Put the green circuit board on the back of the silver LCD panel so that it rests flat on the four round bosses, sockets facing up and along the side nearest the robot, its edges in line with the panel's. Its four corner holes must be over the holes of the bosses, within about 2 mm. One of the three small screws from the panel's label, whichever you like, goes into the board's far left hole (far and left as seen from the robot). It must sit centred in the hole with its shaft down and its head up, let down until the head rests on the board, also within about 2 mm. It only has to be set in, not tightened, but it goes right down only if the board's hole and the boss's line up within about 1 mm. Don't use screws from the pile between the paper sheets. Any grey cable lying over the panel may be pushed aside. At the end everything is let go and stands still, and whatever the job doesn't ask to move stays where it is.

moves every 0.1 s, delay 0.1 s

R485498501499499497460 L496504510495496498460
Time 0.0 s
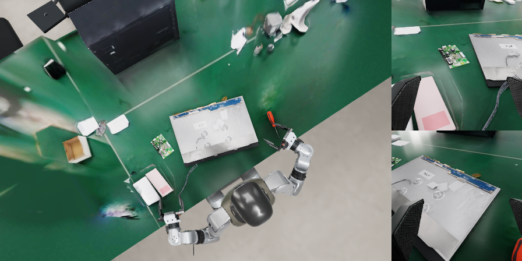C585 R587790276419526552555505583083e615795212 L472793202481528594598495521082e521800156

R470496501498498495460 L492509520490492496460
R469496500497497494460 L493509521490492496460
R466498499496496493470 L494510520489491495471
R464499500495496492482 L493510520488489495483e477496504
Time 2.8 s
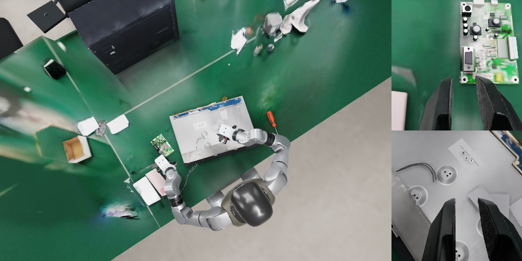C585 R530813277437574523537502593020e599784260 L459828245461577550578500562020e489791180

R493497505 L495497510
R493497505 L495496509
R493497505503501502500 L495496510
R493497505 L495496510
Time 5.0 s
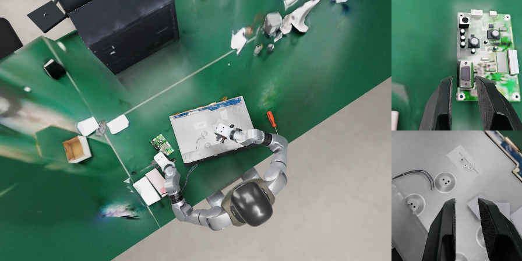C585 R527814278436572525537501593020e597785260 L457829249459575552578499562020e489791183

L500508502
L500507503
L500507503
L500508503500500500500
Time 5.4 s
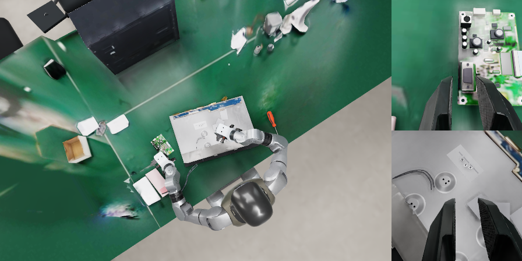C585 R527814278436572525537501593020e597785260 L456831249458575552578501563020e489792184

L500508502
L500508502500500501500
L500508502
L501506502
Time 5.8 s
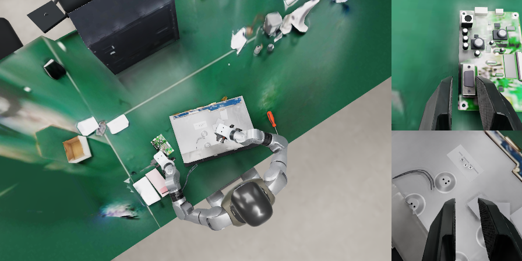C585 R527814278436572525537501593020e597785260 L455832250457574552578501563020e490792185

L501504501
L502502501
L502502501
L502502500
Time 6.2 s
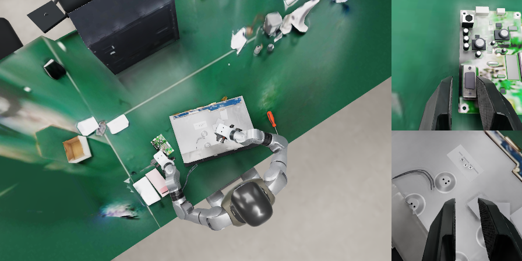C585 R527814278436572525537501593020e597785260 L455833250457574552578501563020e490792185

L502502501
L502502500
hold
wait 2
L500501500500500500480
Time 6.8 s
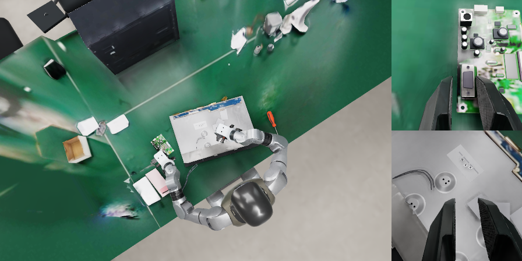C585 R527814278436572525537501593020e597785260 L455833250457574552578501563020e490792185

L500501500500500500480
L500501500500500500489
L500501499500500500489
L500501499500500500489
L509490505
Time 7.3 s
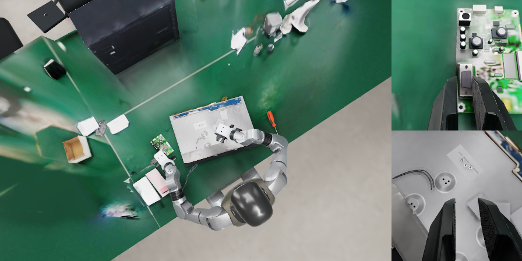C585 R527814278436572525537501593020e597785260 L455833251457574552578501563012e490792186

L518479510
L530477518
L533479522502499500490
L524488516
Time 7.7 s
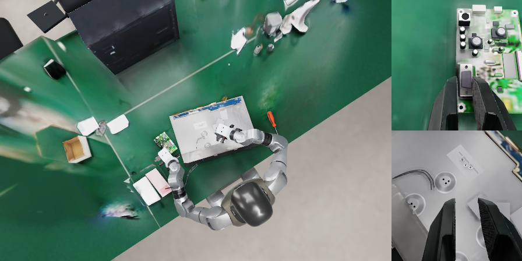C585 R527814278436572525537501593020e597785260 L462829254457574551578502563011e492794188

L524492515501498500490
L526493517
L525495517501499500490
L522496515
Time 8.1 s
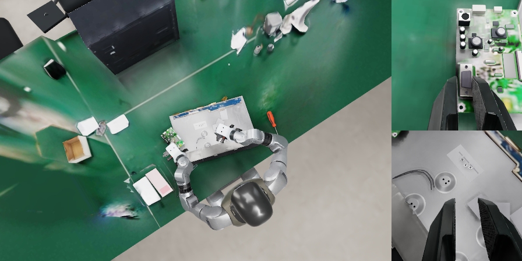C585 R527814278436572525537501593020e597785260 L471827260456574551576501565012e496797194

L522498515500498501490
L525498517e518506517
L514499510
L511499508
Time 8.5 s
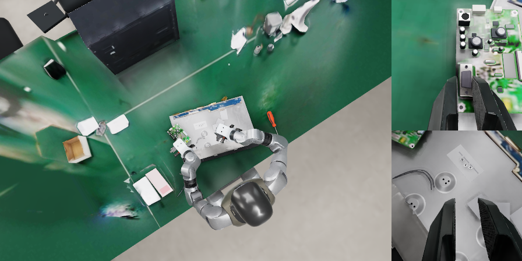C585 R527814278436572525537501593020e597785260 L480827265456574550575501566012e501799199

L508499507
L512500509
L511500508501500501490
L510499508
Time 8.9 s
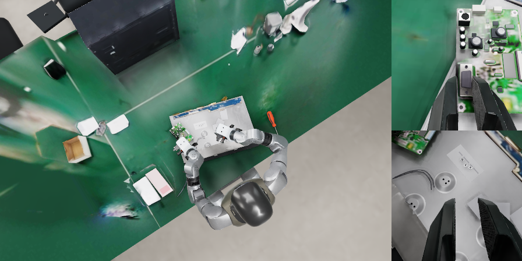C585 R527814278436572525537501593020e597785260 L483828267455574549574502567012e504800201

L508498507
L507498506
L507498506
L508498507
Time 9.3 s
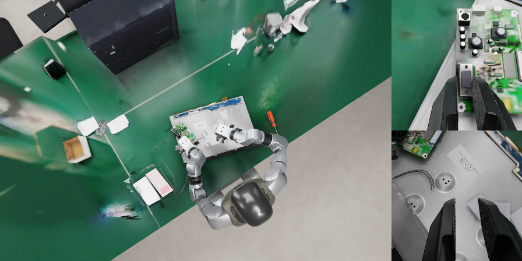C585 R527814278436572525537501593020e597785260 L485828268454574549574502567012e505800202

L508498507
L506498506
L504497504
L503497503
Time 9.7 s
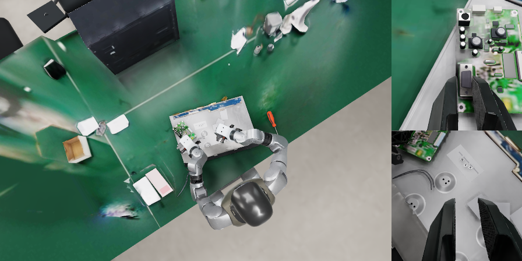C585 R527814278436572525537501593020e597785260 L486829269454574548574502567012e506800203

L503496504
L503496504
L503497503
L503498502
L502498502
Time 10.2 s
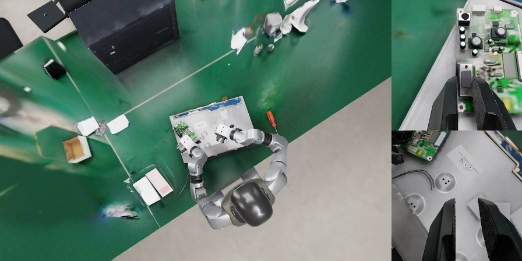C585 R527814278436572525537501593020e597785260 L486828269454574549574502567012e506800203

L501499501
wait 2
L502501501
L503503501
L502505501
L501507500
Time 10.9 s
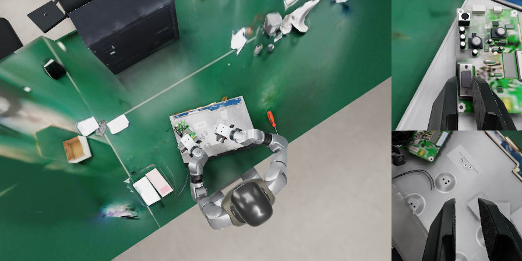C585 R527814278436572525537501593020e597785260 L487828270454573550574502567012e507800203

L500508499
L500509498
L500507498
L500505498
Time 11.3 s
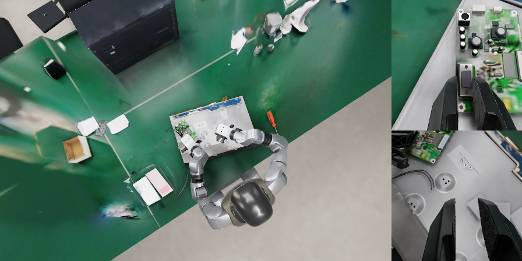C585 R527814278436572525537501593020e597785260 L487830270453573550574502567012e507800203

L500503499
L500503499
L500502499
hold
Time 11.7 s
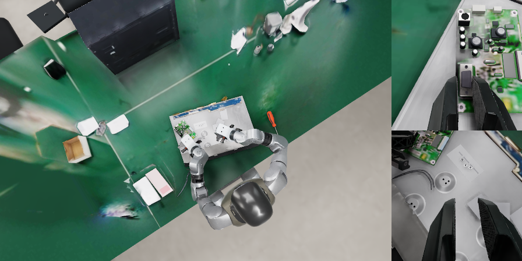C585 R527814278436572525537501593020e597785260 L487831270453573550574502567011e507800203

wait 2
L500500500500500500514
L500500500500500500509
L500500500500500500507
hold
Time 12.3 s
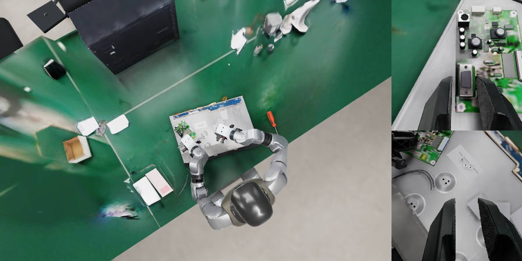C585 R527814278436572525537501593020e597785260 L487831270453573549574502567021e507800203

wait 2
L500492500
L500483500
R489502497499503499500 L492473496501504499500
R477503494499507499500 L485468492501508499500
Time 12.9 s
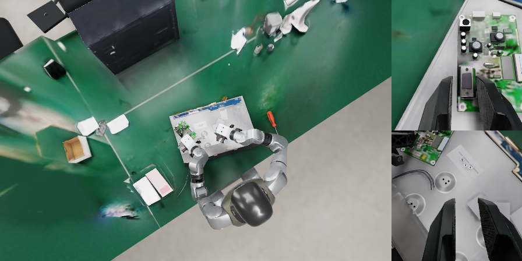C585 R526813279436572526538500593020e596785260 L487828270453573549574502567020e506800203

R480505492498506499500 L485476492501507500500
R482508493499508498500 L486483493501512500500
R479507494500510498500 L483487491501516500500
R471506490499512499500 L477488488501520500500
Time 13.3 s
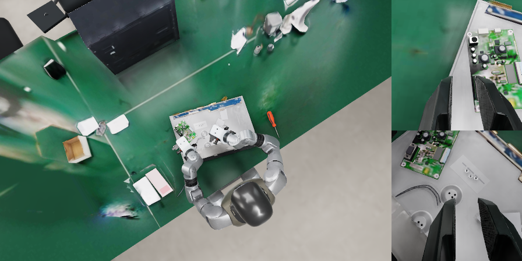C585 R518814277438572531546501589020e587789259 L481820266458573554581503559020e500797200

R473507493500513498500 L482489491501521499500
R473508492500513498500 L482491491501521499500
R473508493500513498500 L481492491501521500500
R473509494501514498500 L478494489501521500500
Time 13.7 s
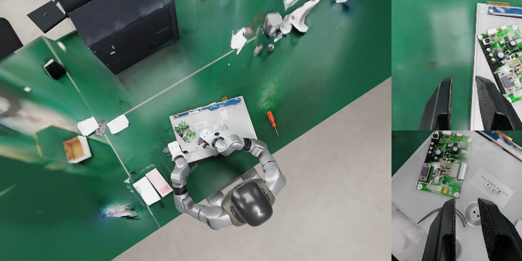C585 R507816273443573539558502581020e574792255 L474818262474573563593502536020e489789192

R471509493501514498500 L476494490502520500500
R472510493501512498500 L474494490502518500500
R476509495501510498500 L475494491502515501500
R481509496502507499500 L477493491502512501500
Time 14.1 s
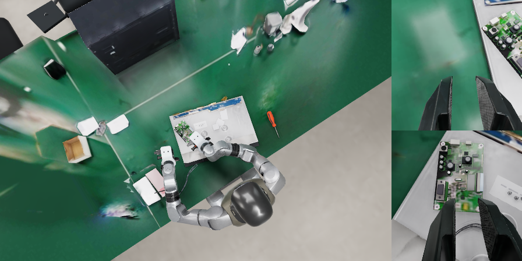C585 R497818271451574547571502571020e563792249 L467817258491573568599501513020e482780185

R487506496502504499500 L483494494502507501500
R490506497 L487494497502502501500
R490506496 L491494500
R489506495 L491493500
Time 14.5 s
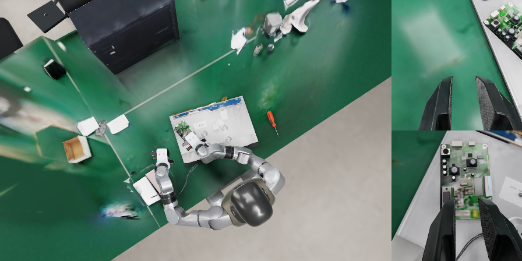C585 R494821271456574550575500566020e558790247 L463817257498572569600500502020e481777184

R490505495 L492492500502498501500
R492503495 L492492500
R492503495 L492493500502498501500
R492502495 L493494500
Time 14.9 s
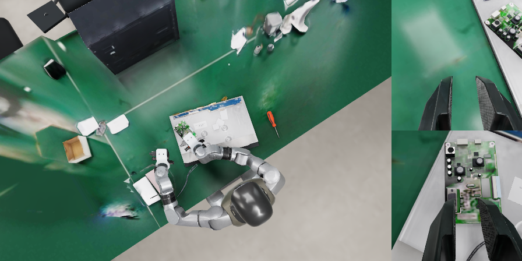C585 R491823271456574551576500566020e556790246 L463817256498572569600501503020e481777184

R492502495 L496495501
R493502496 L498497500
R494500496
R495499496
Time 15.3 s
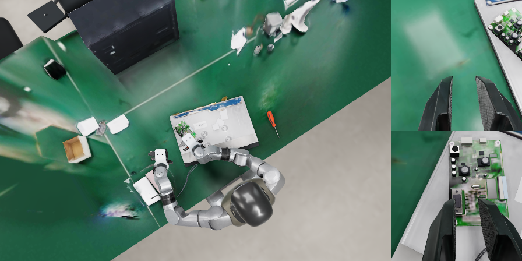C585 R490825270456574551576500565020e555789245 L461815257496571570600501504020e481777183

R496498496
R496497496
R496497496
R496497496
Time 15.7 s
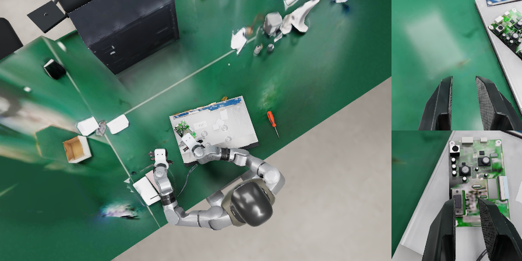C585 R490825270456574551576500566020e555789245 L461815257496571570600501504020e481777183

R497497497
R497498498
R498498498
hold
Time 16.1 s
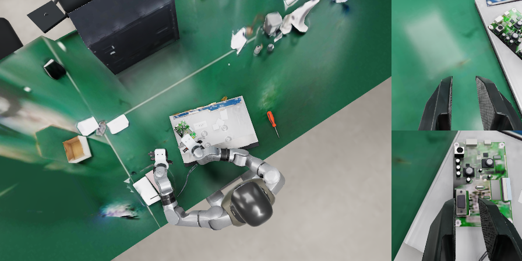C585 R489824269455573551574499567020e555789245 L461815257496571570600501504020e481777183

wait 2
R500503500
R499505500
R499507501
R500508501
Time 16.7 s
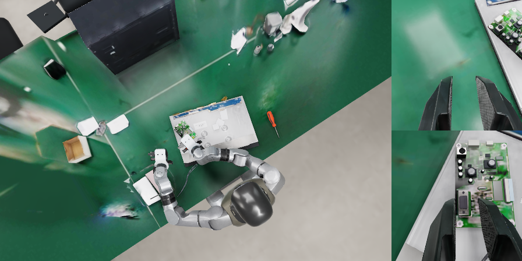C585 R488825269455573551574499567020e554789245 L461815257496571570600501504020e481777183

R499507502
R499507501
R499508501
R499507502
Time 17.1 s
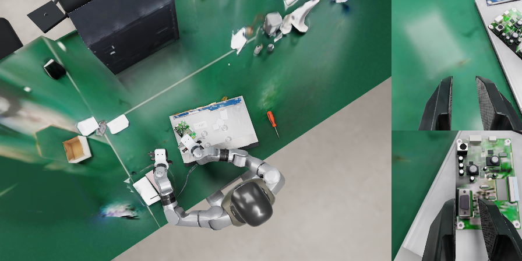C585 R488827269455573551574500567020e554789244 L461815256496571570600501504020e481777183

R500507502
R499507502499501500500
R499507501
R499506501
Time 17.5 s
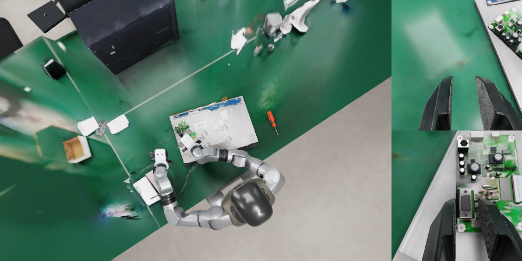C585 R488829269455574550574500567020e554788244 L461815257496571570600501504020e481777183

R500503502
hold
hold
hold
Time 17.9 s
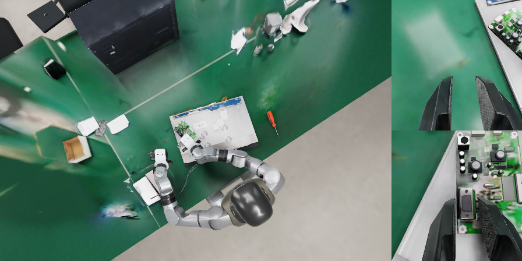C585 R488831270455574550575501566020e553788244 L461815256496571570600501504020e481777183

R500500501501500500479
R500500501501500500479
R500500500500500500489
R500500500500500500489
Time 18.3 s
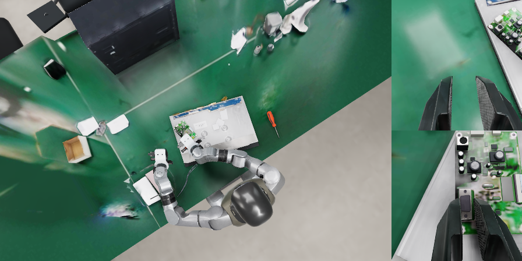C585 R488831270455574550575500567011e554789244 L461815256496571570600501504020e481777183

R500500500500500500489
R512491499500496500490 L510499503500505500500
R523481499500493500490 L521499506500510500500
R521479497500492500490 L522499506500510500500
R520482494499486501490 L523499506500512501500
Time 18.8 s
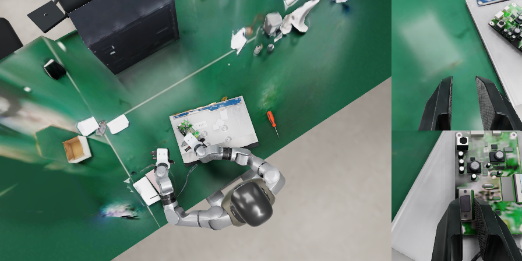C585 R493828271454574550572498569011e559791247 L465815257501571570600501498020e481777184

R524488494499481500490 L525498508500515500500
R530492497499478500490 L528499509500517500500
R527493493499476500490 L528500508500517501500
R525495491498476501490 L528502507500517500500
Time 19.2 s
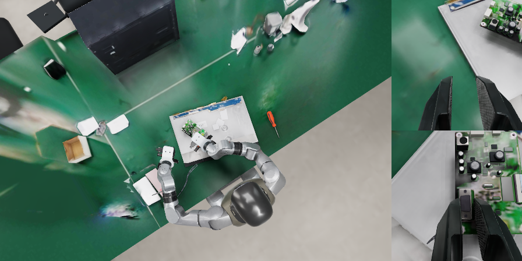C585 R502824271445574539556498583011e570792253 L473814260512571569598501482020e481776185

R527496494498476500490 L528501508501518500500
R526498494498476500490 L527501509501518500500
R526498495499477500490 L525502508500518501500
R526499496499478500490 L525502508500517501500
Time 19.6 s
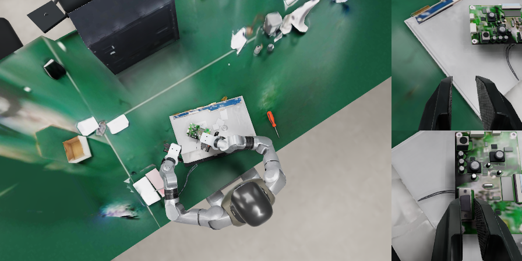C585 R511823269437575521530499595011e582788259 L483814262527570566592501462020e481776188

R527499497499478501490 L526503508500517500500
R527499499499478501490 L527504508500517500500
R527499500500478501490 L527503508500517500500
R528499500500478501490 L528504508500517501500
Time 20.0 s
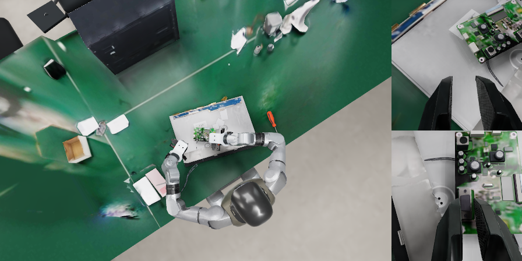C585 R521823267434575502502500600011e594781263 L492815265539570559583500444020e482777193

R528500500500480501490 L528504508500516500500
R520500501500487501490 L521504506500512500500
R516502503501492501490 L516503505500508500500
R516503505501496501490 L514502505500505501500
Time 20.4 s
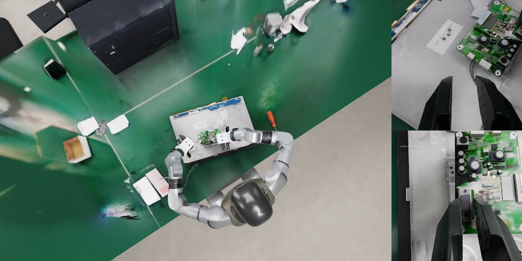C585 R529824266435575486480501598011e601776263 L500816267549570552573500432020e483778198

R517504507 L515501505500504501500
R513502506501499501490 L513501505e505507506
R510501506 L511501504e505507505
R510501507 L509499504501502500500
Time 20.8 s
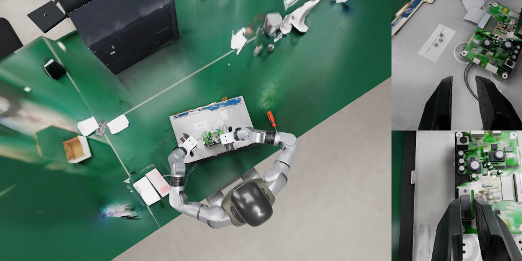C585 R533825265436575482474501597011e604775262 L504817269550571550570500429020e484779200

R509501507501501500490 L506499503
R508501507 L508499503
R508501507501501500490 L508500503
R509502507501501500490 L508500503
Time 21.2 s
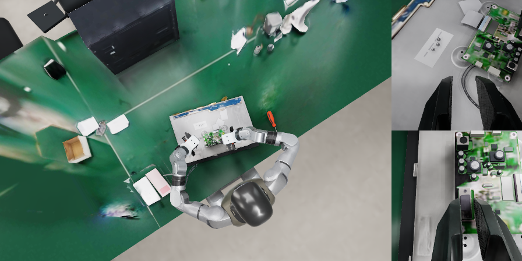C585 R535826265436574481473500596011e606774261 L506817269551570550570500428020e485780200

R508501508 L507500503
R506500507 L505500502
R504499507 L504499502
R504499507 L504499501
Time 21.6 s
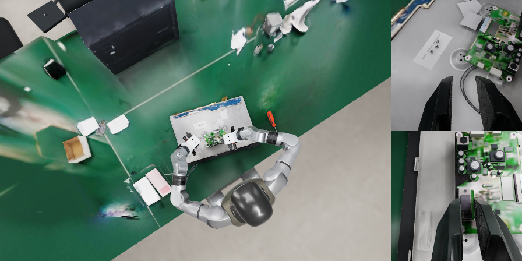C585 R537827265436574481472500596011e607774261 L507817270551570550570500428020e485780201

R504499507 L503499501
R503499507 L502499501
R502499506
R501499504
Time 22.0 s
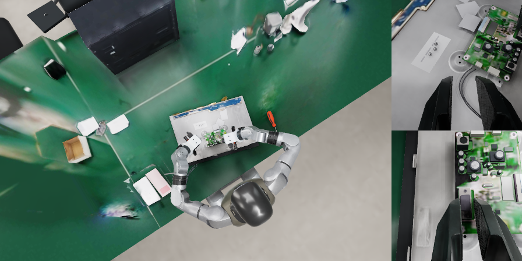C585 R537827266436575482473500596011e607774260 L508817270551570550569500428020e485780201

R501499502
hold
Re500504498
Re500505498
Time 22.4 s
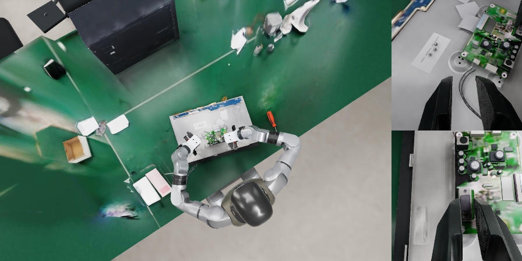C585 R538826267436575483474500596011e607774260 L508817270551570549569501428020e485780201

hold
R498499499
hold
hold
